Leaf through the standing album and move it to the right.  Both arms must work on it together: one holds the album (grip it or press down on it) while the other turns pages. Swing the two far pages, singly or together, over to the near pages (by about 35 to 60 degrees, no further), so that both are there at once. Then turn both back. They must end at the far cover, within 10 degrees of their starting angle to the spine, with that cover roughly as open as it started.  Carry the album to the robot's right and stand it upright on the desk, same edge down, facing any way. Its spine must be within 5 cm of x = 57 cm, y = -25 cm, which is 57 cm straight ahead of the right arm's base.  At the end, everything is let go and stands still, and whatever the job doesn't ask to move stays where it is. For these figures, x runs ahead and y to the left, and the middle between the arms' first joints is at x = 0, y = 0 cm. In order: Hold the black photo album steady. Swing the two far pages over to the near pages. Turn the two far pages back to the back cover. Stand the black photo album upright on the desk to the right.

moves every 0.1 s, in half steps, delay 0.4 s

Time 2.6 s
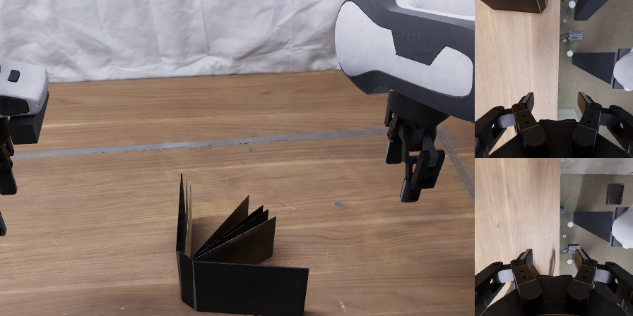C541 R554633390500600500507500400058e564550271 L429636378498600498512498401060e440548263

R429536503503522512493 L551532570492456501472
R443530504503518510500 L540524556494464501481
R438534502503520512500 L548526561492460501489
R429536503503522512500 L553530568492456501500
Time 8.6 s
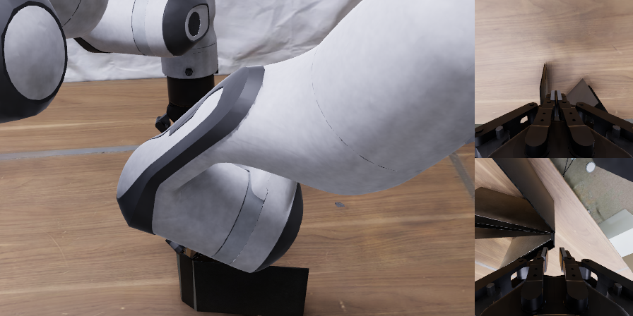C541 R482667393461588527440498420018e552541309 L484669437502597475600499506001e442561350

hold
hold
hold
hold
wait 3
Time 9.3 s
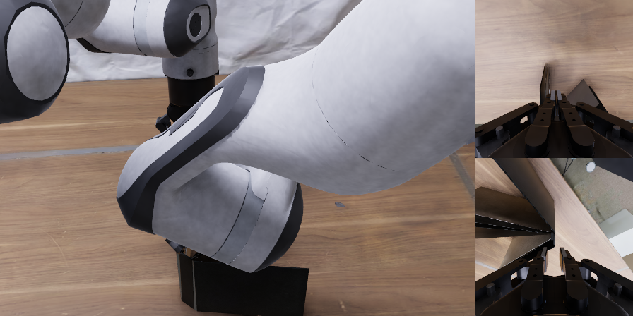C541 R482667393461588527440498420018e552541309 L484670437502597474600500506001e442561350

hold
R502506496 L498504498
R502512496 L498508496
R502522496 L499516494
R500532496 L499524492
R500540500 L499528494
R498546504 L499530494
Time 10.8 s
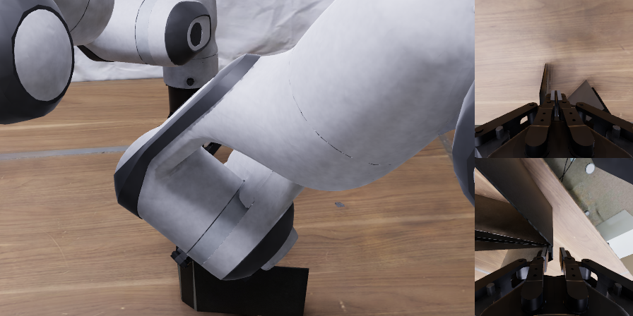C541 R483673391460588527440497420018e549541314 L483674436501596472600501506001e443563352

R493508509500500498485 L478504496502500498540
R493508509500500498494 L476502496502500498538
R493508509 L481502494502502498529
R495508510 L481502492502502498521
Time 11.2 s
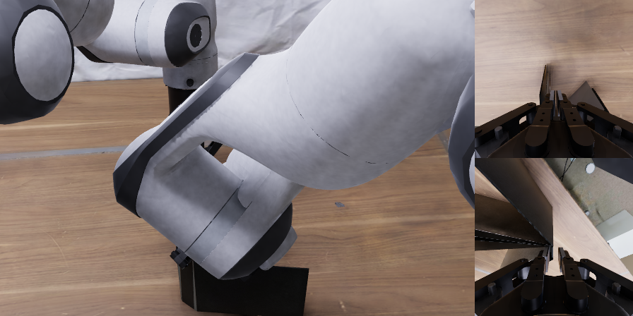C541 R483673391460588527440497420010e549541314 L483674437501596473600501506008e443563352

R495508510 L481502492502504496513
R495508510 L487500493504504496486
R495508510 L491498493504504496481
R497508510 L499498492504504496484
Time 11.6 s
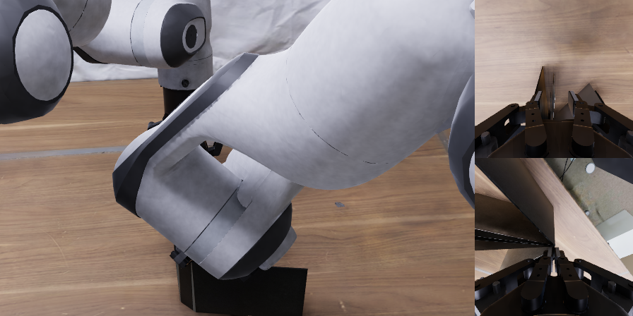C541 R482673391460588527440497420003e549541314 L481675437501596472600501508042e442563352

R497508508 L505502490502504496493
R497508508 L509502491502504496500
R497508508 L511502491502504496500
R497508508 L511502491502504496500
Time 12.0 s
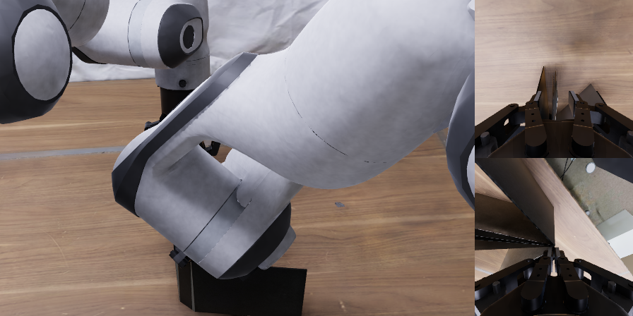C541 R482673392460588527440497420003e548542315 L480675437500596473600502508035e442563352

R497508508 L511502491502504496500
R497508508 L509502491
R497508508 L509502489
R499508506 L507504489
R502508504 L503504488
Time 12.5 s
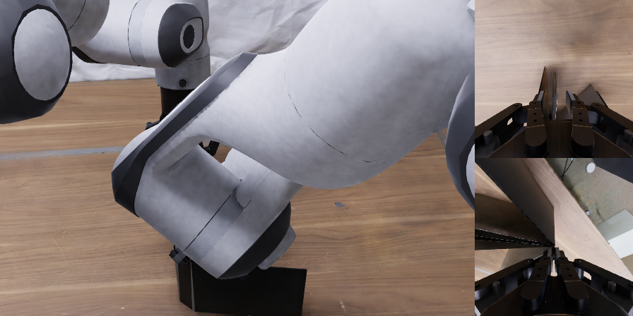C541 R482673392460588527440497420003e548542315 L480675437500596473600502508031e442562352

R502508504 L501504488
R504508504 L501504488
R504508504 L501504488
R504508504 L501504488
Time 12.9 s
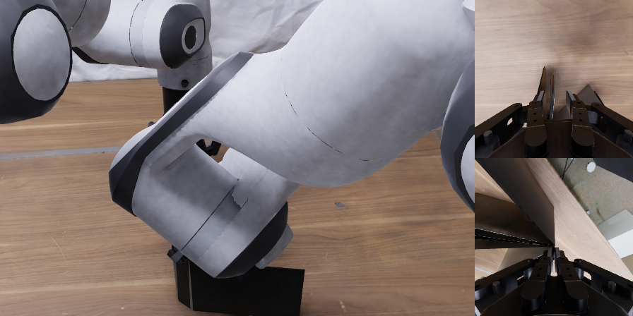C541 R481673392460588527440498420003e548542315 L481675438501597474600501507031e442562352

R504508502 L499502492
R504508500 L496494502
R506508499 L495488508
R506508497 L495488508
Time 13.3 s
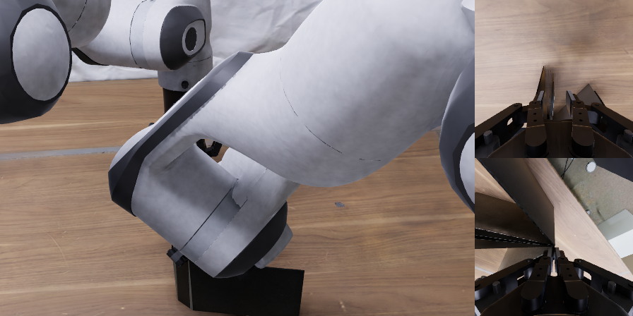C541 R481673392460588527440498420003e548542315 L481676437501597474600501506031e442562351

R506508497 L497490506
R506508497 L502494502
R506508497 L504498500
R506508497 L504500498
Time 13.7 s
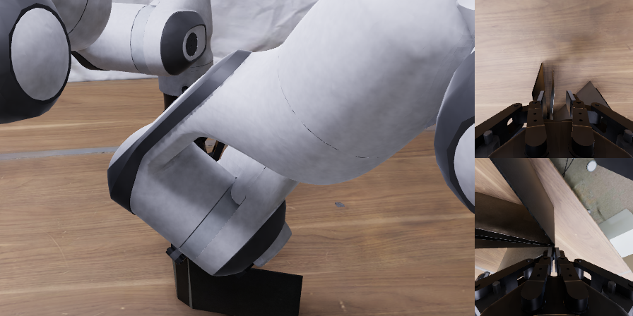C541 R481673393460588527440498420003e548542316 L481676435501597474600501506031e442562351

R506508497 L504502498
R506508497 L504502498
R506508497
R506508497
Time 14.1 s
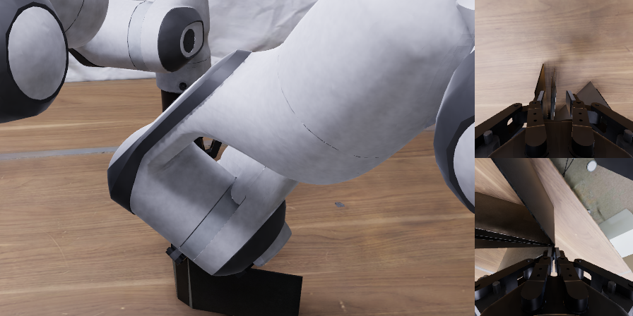C541 R481673393460588527440498420003e547542316 L481675436501597475600501506031e442561351

R506508497
R506508497
R506508497
R506508497
R506508497 L496500502
R506508497 L492500503498502500500
R506508497 L485500505
R506508497 L477500506498506500500
R506508497 L475500507
R506508497 L471500507498506502500
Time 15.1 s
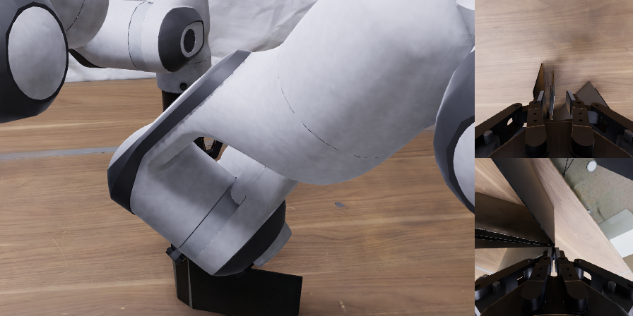C541 R481673393460588527440498420003e547542316 L481675436501597474600500506031e442561351

R506508497 L475500507
R507508495 L479500506
R507508495 L487500505
R507508495 L494502503
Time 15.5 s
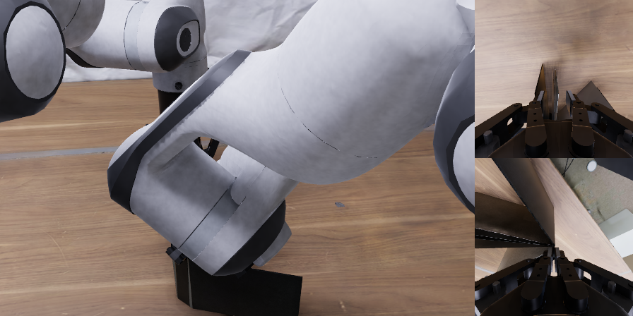C541 R481673393460588527440498420003e547542316 L479675436502597474600499504031e441561351

R507508495 L500502504
R507508495 L506500505
R507508495 L512502505
R507508495 L516502504
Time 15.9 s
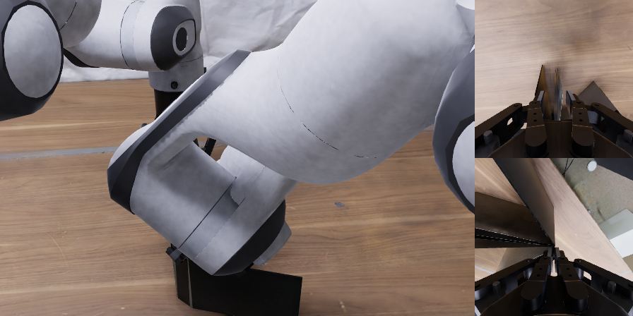C541 R481673393460588527440498420003e547542316 L478675437502597474600499503031e441561351

R507508495 L517502506
R507508495 L514502505
R507508495 L509502507
R507508495 L505502509
R507508495 L503502510
R507508495 L503502510
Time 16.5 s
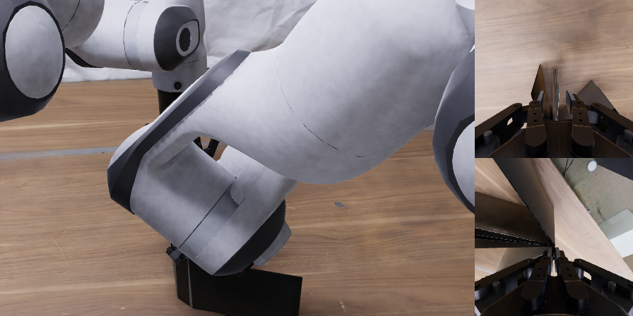C541 R481673393460588527440498420003e547542316 L480675436502597474600499502031e441561351

R507508495 L503502508
R507508495 L501502508
R507508495 L501502506
R507508495 L499500506
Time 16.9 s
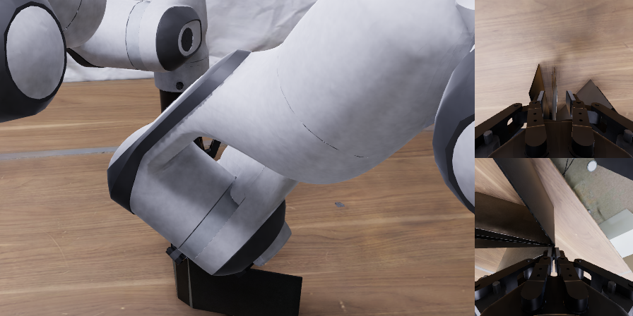C541 R481673393460588527440498420003e547542316 L480675436502597474600499502031e442561351

R507508495 L499500506
R507508495 L499500506
R507508495 L499500506
R507508495 L499500506
R507508495 L499502506
R507508495 L499502506
R507508495 L497504506
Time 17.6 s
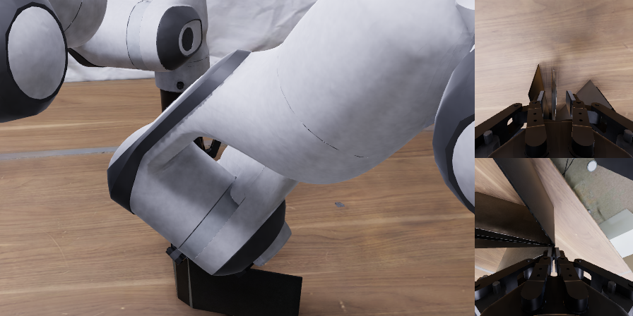C541 R481673393460588527440498420003e547542316 L480675437502597474600498502031e442562351

R507508495 L496502504
R507508495 L494502503
R507508495 L494502503
R507508495 L494502503
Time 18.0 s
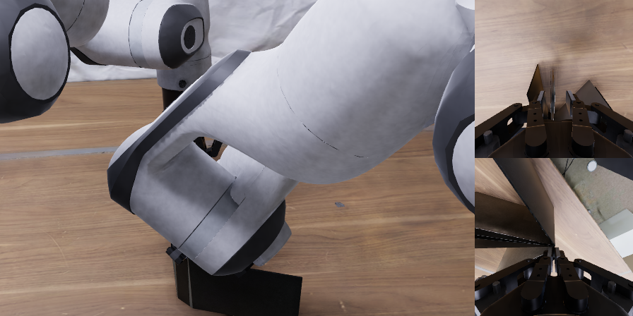C541 R481673393460588527440498420003e547542316 L481675437502596473600499502031e442562352

R502502498 L494506497
R500498500 L495510493
L495516487502502502500
L494520481
R502498496 L494520479
R503498494 L494520481
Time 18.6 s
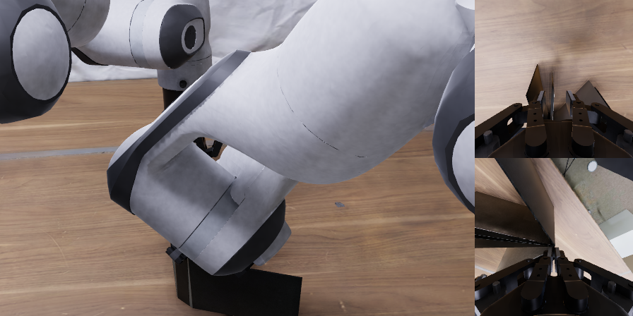C541 R481673393461588527441498419003e547542316 L481675437502596473600499502031e442563352

R505498494 L501514488506508503500
R505498494 L509508491506514503500
R505498494 L525506493506526501500
R505498494 L537504492506538501500
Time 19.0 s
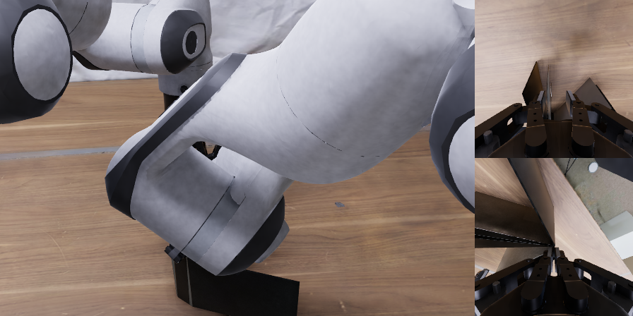C541 R480673394461588527441499419003e547542317 L481677435501596472600499502031e442563352

R505498494 L549504489506550501476
R505498494 L558506488504556500476
R503498494 L560506486504558500479
R503498494 L560506484502560498487
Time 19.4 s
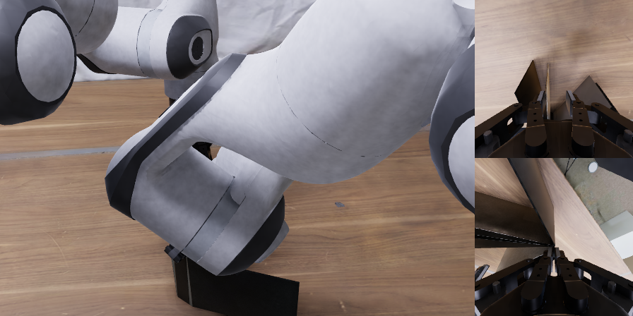C541 R480673394461588527441499419003e547542317 L484678433499596472600500497031e444563352

R503498494 L552504481502558500500
R503498494 L542502480502552500500
R503498494 L534502483502544500500
R503498492 L519502492500532500500
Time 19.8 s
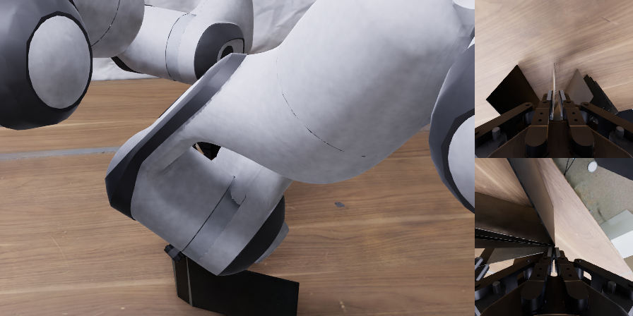C541 R481673394461588527440498420003e547542317 L493679431493596474596500473009e447563352

R503498492 L513502493500528498500
R501498492 L509502493502524498500
R501498492 L511502493502524500500
R501498492 L511502491502524500500
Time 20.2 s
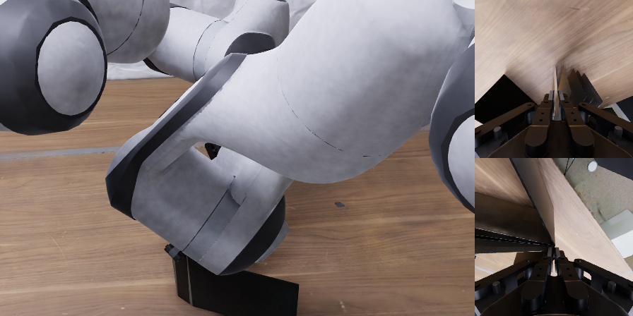C541 R481673394461588527440498420003e547542317 L501679427487596477588500452007e450564352

R501498492 L511502489502522500500
R501498492 L509502487502522500500
R501498492 L507504487502522500500
R501498492 L501504490502518500500
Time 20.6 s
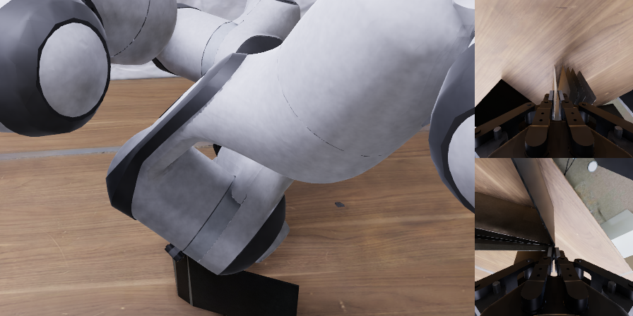C541 R481673394461588527440498420003e547542317 L503679426486596478583499444007e451564351

R501498492 L497504492502514500500
R501498492 L492504495502510500500
R501498494 L492504495502508500500
R498498496 L492504497502508500500
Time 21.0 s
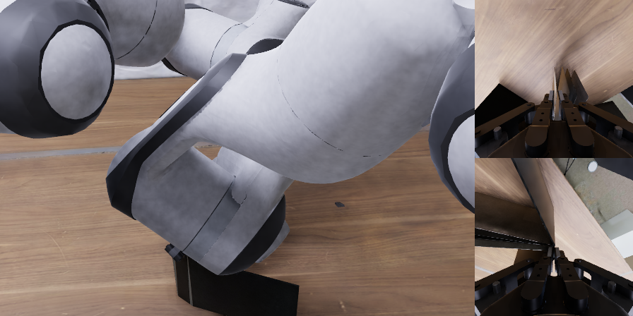C541 R481673394461588527440498420003e547542317 L506679425484596479579499438007e452564351

L492504497502508500500
L492504497502508500500
R496498502 L492504497502508500500
R496498502 L492504497502508500500
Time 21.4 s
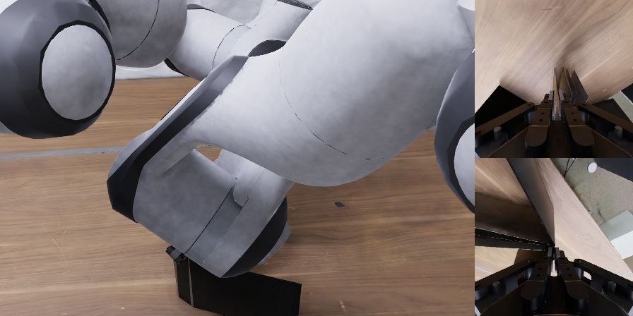C541 R481673393461588527440498420003e548542316 L506679424484596479578499437007e453564351

R496498502 L492502495502506500500
R496498502 L494500497
R496498502
R496498502
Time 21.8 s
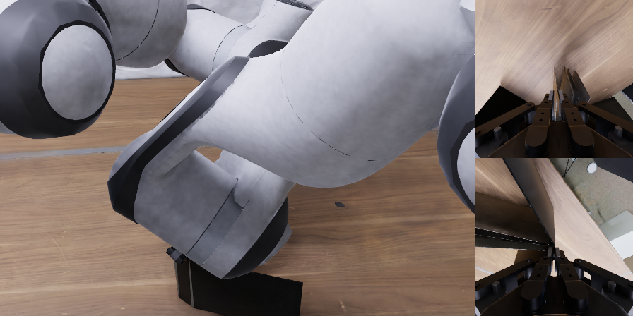C541 R481673393462588527440498420003e548542316 L506679424484596479577499436007e453564351

R496498502
R496498502
R496498502 L498496500
R496498502 L496496500
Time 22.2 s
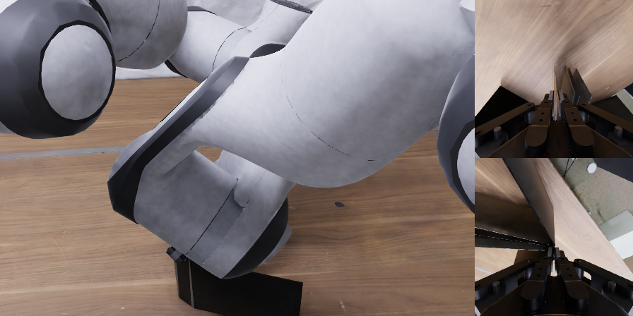C541 R481673393461588527440498420003e548542316 L506680424482596479576500435007e453564351

R496498504 L496496498
R498498504 L496496498
R498498504
R498498504
R498498504
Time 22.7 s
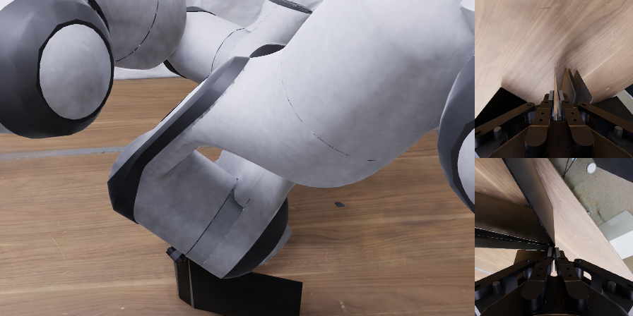C541 R481673393461588527440498420003e548542316 L506680424483596480575500434007e452563351

R498498504
R498498504
R498498504 L498500504500496500500
R498498504 L495500508500492500500
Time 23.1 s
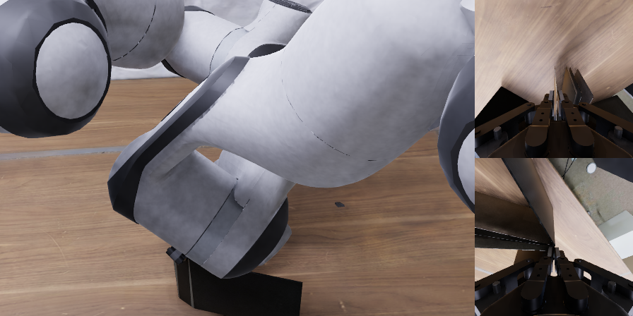C541 R481673393461588527440498420003e548542315 L505679424483597480575500434007e452563350

R498498504 L484500516500482500500
R498498504 L473498523500472500500
R498498504 L462496532500460500500
R498498502 L456496536498450500500
L454494535498444498500
L455494531498442498500
L453494527498442498500
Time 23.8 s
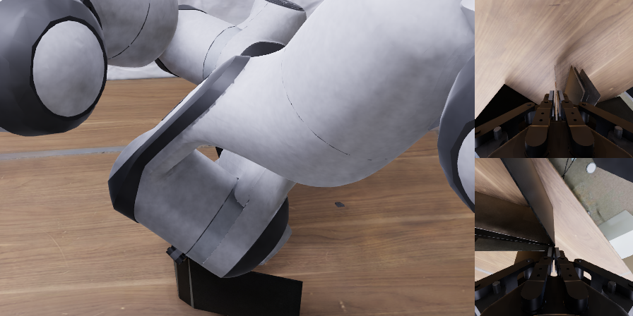C541 R481673393461588526440497420003e548542316 L502679425483597480579501439007e451563351

L453494523498442498500
L452494517498442498500
L450494513498442496500
L453496507498444496500
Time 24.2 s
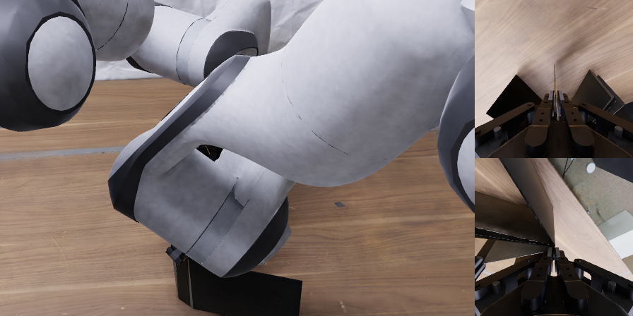C541 R481673393461588526440497420003e548542316 L494679430487597478589501455007e448563351

L456496499498448498500
L468492495498458498500
L483486492498468498500
L497472492498478498500
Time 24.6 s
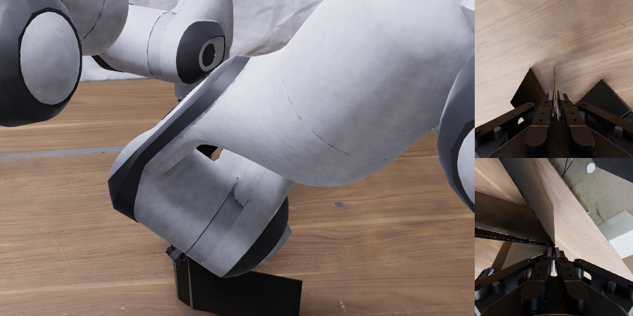C541 R481673393461588526440497420003e548542316 L483678434495597475598501482007e444562351

L507460493498484498500
L511454493498488498500
L509450489498490500500
L506460484496490500500
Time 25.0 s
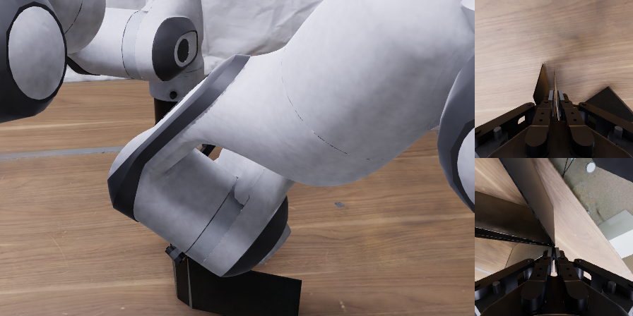C541 R481673393461588526440497420003e548542316 L476678434499597474600501499007e442561350

L502470480494488499500
L500484476494486497540
L497492474494486497540
L495496475494486497540
